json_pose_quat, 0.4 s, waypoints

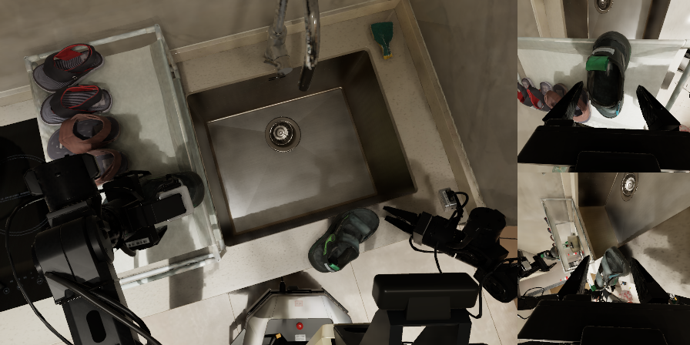R 305 -127 279, 44 75 -48, -27 -40 -88, 65. L 334 353 465, 30 -20 -93, -93 -27 -24, 87. Camera 295 194 1054, 14 -3 -99, -2 -100 3
{"right": {"position": [0.305, -0.127, 0.279], "rotation": [0.493, -0.826, 0.241, -0.125], "gripper": 0.065}, "left": {"position": [0.334, 0.353, 0.465], "rotation": [0.015, -0.775, 0.605, -0.184], "gripper": 0.087}}

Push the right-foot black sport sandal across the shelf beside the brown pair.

{"right": {"position": [0.305, -0.139, 0.295], "rotation": [0.430, -0.852, 0.280, -0.106], "gripper": 0.066}, "left": {"rotation": [0.015, -0.774, 0.605, -0.184], "gripper": 0.088}}
